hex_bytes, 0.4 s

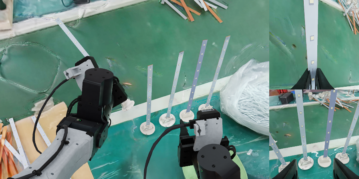R 110 704 351, -16 28 94, 99 2 16, 44. L -89 724 478, 6 54 84, 84 -48 24, 9. Camera 848, -2 84 53, 100 3 0

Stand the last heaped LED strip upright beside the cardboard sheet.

8037FB8038008008008E170B9445D76C4B0EBC4FFF
